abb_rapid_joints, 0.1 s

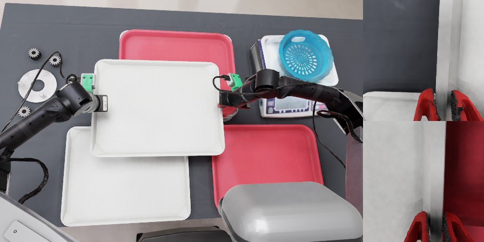R joints 33 154 -80 -9 -71 78, 472 -67 153, 8 27 -96, -3 -96 -27, 8. L joints -33 123 -73 20 73 -51, 486 370 152, 28 -1 -96, -2 -100 0, 10. Camera 183 206 1010, 27 -14 -95, -7 -99 13
T_ROB_R: MoveAbsJ [33.2,154.1,-80.1,-9.1,-71.3,78.0], vmax, fine, tool0;
T_ROB_R: g_MoveTo 8.0;
T_ROB_L: MoveAbsJ [-33.0,122.6,-73.1,20.0,73.0,-51.2], vmax, fine, tool0;
T_ROB_L: g_MoveTo 9.7;

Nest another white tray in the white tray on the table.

T_ROB_R: MoveAbsJ [32.5,154.2,-77.1,-10.9,-71.6,81.3], vmax, fine, tool0;
T_ROB_R: g_MoveTo 0.0;
T_ROB_L: MoveAbsJ [-32.4,120.0,-70.2,20.7,72.9,-51.8], vmax, fine, tool0;
T_ROB_L: g_MoveTo 0.0;
